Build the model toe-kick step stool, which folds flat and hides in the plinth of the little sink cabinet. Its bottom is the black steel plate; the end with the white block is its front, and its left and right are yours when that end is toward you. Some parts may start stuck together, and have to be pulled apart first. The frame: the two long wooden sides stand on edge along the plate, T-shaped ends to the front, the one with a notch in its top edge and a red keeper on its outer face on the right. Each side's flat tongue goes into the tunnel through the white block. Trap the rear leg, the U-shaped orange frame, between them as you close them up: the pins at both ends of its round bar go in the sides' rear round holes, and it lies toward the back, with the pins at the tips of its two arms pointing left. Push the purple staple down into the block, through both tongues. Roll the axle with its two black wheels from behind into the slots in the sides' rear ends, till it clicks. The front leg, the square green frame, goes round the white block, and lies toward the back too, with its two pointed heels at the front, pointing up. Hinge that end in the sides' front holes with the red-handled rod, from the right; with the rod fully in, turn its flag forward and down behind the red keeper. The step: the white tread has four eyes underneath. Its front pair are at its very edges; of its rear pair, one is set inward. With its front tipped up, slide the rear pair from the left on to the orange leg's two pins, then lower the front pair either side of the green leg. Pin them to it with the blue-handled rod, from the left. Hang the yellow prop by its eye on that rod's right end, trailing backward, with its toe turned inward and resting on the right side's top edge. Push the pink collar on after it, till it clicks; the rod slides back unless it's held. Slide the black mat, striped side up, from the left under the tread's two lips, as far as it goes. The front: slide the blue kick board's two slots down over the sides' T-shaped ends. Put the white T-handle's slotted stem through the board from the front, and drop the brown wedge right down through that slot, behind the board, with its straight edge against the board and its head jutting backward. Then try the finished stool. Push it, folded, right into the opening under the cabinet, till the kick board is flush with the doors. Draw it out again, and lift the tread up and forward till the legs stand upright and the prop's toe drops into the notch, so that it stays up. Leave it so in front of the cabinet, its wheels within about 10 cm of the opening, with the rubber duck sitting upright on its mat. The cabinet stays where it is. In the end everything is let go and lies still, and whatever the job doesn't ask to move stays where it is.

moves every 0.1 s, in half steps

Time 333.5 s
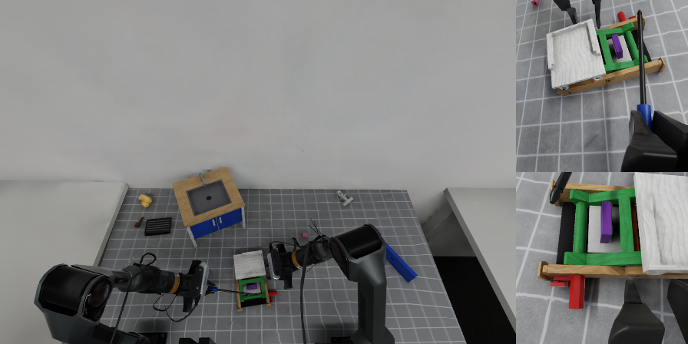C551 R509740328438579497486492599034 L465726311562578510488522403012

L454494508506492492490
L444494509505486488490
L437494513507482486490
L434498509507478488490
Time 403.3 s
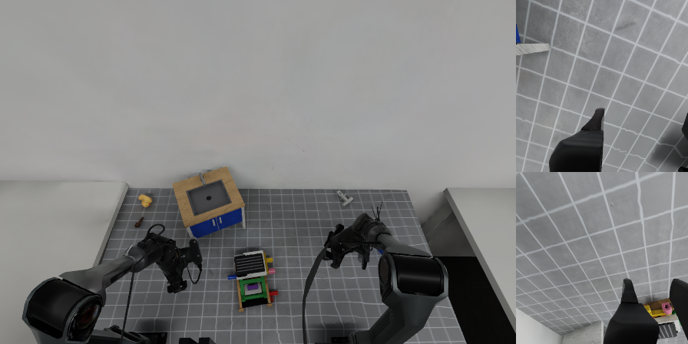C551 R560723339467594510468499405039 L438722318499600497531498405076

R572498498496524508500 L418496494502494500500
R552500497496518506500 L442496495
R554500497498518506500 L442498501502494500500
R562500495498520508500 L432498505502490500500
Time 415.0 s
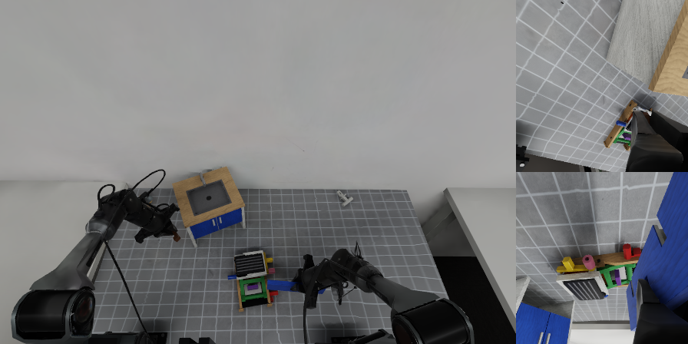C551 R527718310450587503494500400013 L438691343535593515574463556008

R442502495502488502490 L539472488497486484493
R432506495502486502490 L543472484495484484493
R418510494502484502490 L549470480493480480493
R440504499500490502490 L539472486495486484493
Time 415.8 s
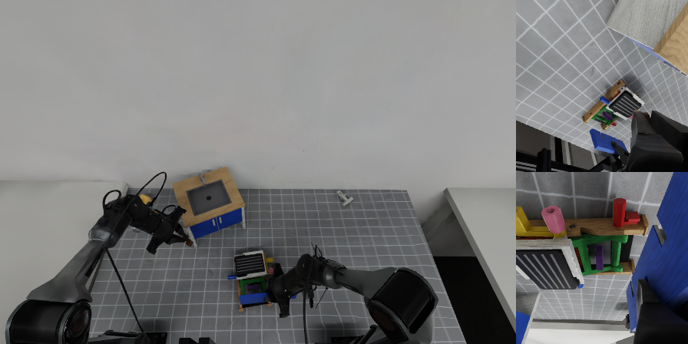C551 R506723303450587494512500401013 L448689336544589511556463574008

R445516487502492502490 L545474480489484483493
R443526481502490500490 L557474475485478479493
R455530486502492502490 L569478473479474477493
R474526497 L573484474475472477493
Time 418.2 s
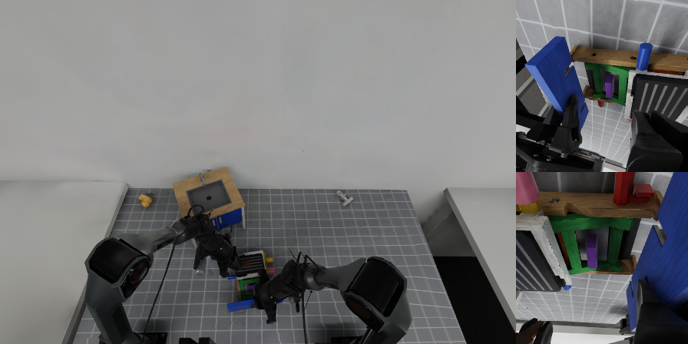C551 R498729301450586492517501401013 L487720326551584483497522598008

L529498511500494496493
L527498511500494496493
L525494513502496496493
L521488515504498496493
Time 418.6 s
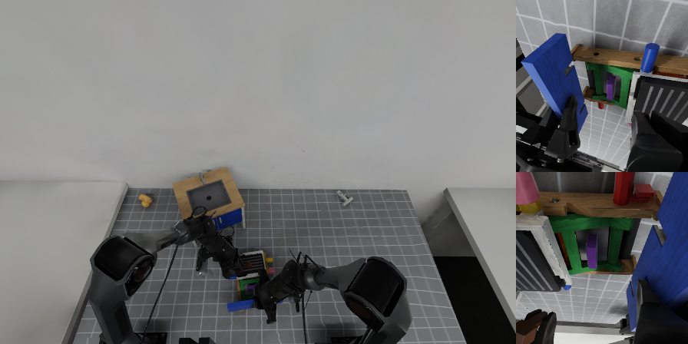C551 R498729301450586492517501401013 L489722326551584482494524597008

L521486515506498494493
L519486515506500494493
L519486513506500496493
L515488511504500496493
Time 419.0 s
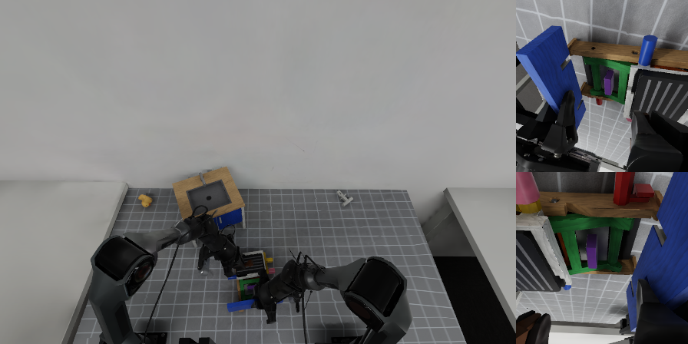C551 R498729301450586492517501401013 L490721327552584484494523597008

L510492507
L504496504
hold
hold
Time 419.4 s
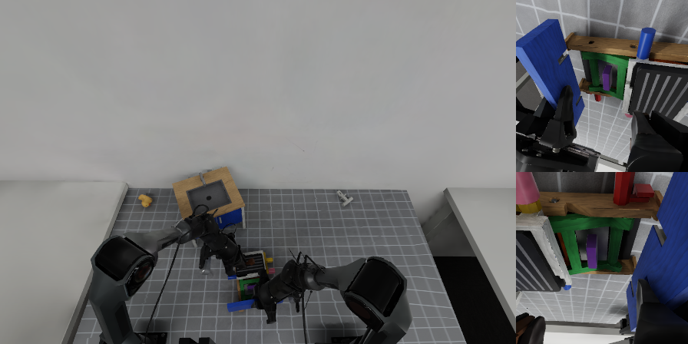C551 R498729301450586492517501401013 L491720327553584484494522597008

hold
R500504498
R500508498498500498490
R500510498
R500508500
R500506500
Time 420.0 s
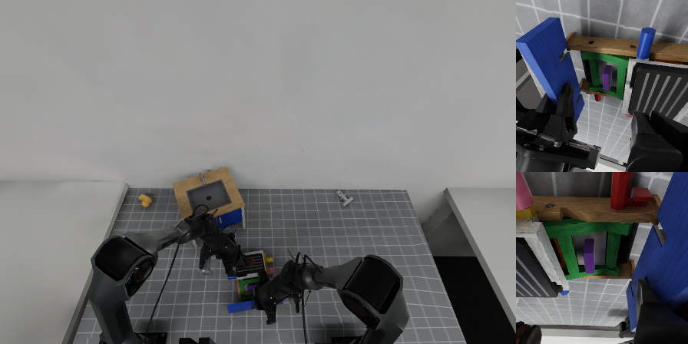C551 R498730300451587491517499401013 L491720327553584484494522597008

hold
hold
hold
hold
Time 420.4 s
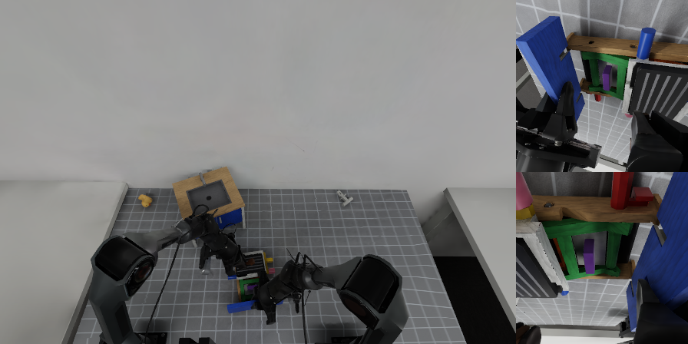C551 R498731300451587491517499401013 L491720327553584484494522597008

hold
R500506502
R500510502
R500514502
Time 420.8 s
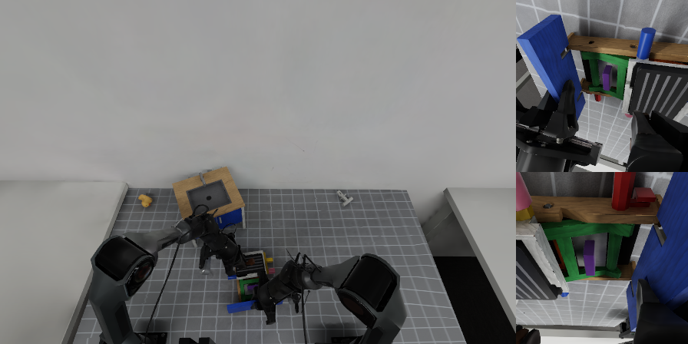C551 R498732301451587491517499402013 L491720327553584484494522597008

R500516502
R502518500
R502520500
R502520500
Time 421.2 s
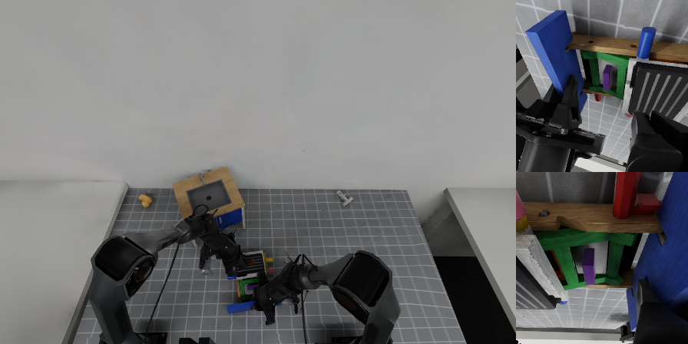C551 R498734301451586491517499401013 L491720327553584484494522597008

R504520500
R504512500
R504512500
R504516500
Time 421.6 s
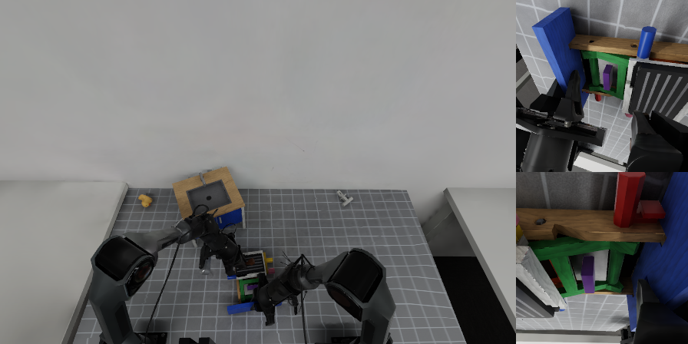C551 R498737301450586491517499401013 L491720327553584484494522597008

R504512500
R504508500
R504504500
R504504500
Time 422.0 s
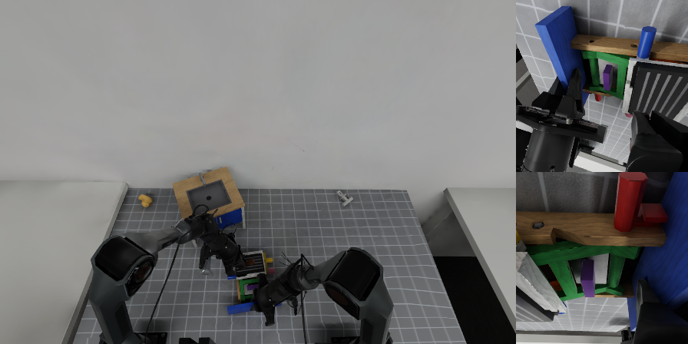C551 R497737301450586491517500401013 L491720327553584484494522597008

R504504500
R504504500
R504504500
R504504500
R504504500
R504504500
R504504500
R504504500
R504504500
R504504500
R504504500
R504504500
R504502500
R504500500
R504500500500500500517
R502500500500502500517
R504500500500502500513
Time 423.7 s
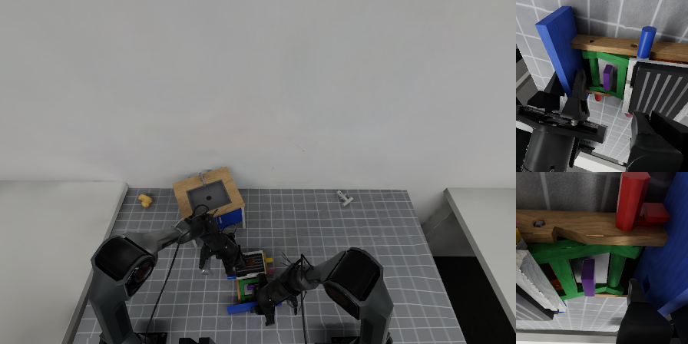C551 R497737301450586491517500402028 L491720327553584484494522597008

R504500500
R504500498
R504500498
hold
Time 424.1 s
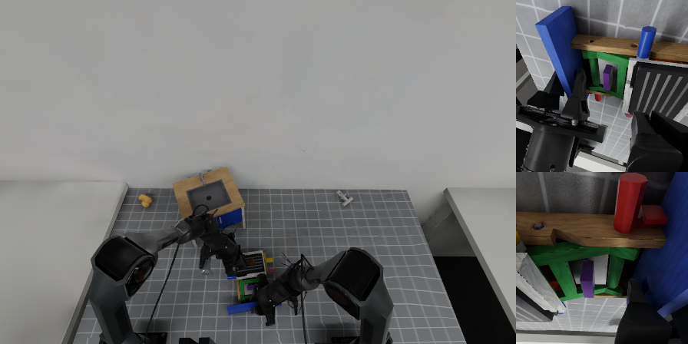C551 R498738300450586491517500401029 L491720327553584484494522597008

R514476503
R526452509
R537424528498506506500
R544408544495512510500
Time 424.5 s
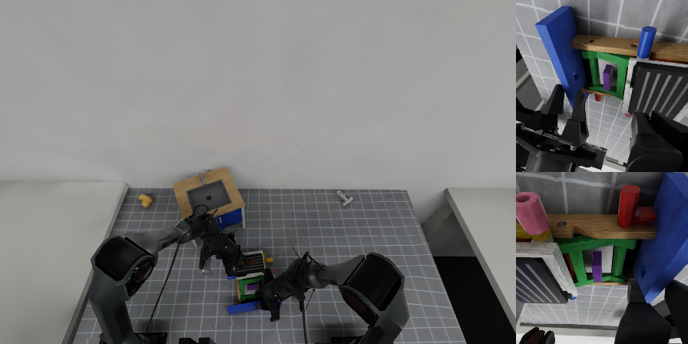C551 R502730304449586493513500401029 L491720327553584484494522597008

R555404555495518512500
R563402565497524512500
R561420565498522506500
R557438561498520502500
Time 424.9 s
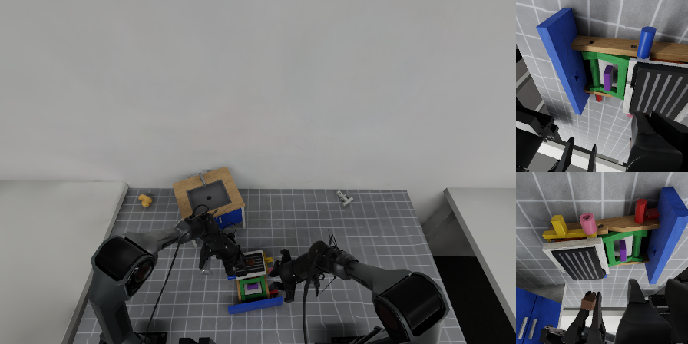C551 R512716314444583499499499400029 L491720327553584484494522597008

R553450557498520500500
R536464540498514500500
R534470544498514500540
R537474556500516498540
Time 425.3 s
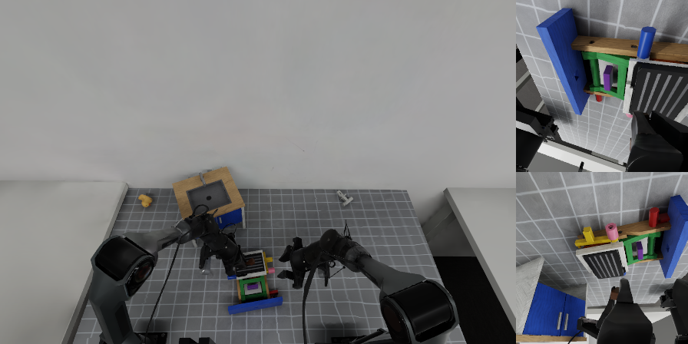C551 R520711323444583505488498401054 L491720327553584484494522597008

R542474570500518498533
R531482553500512498514
R531490553498512498505
R535494560496514498500
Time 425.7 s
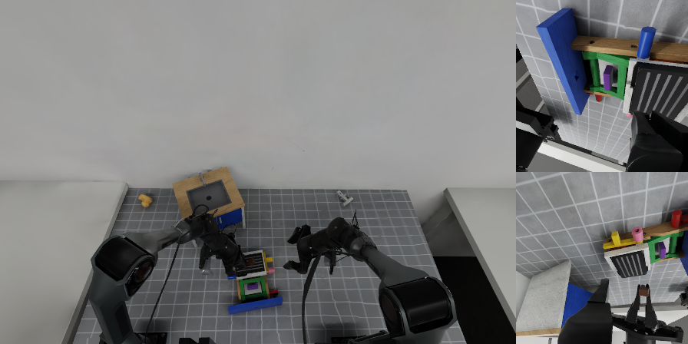C551 R525708333446583510479498402077 L491720327553584484494522597008

R542494574498518498500
R531494555498514498500
R535496552498514498500
R541498556498514498500
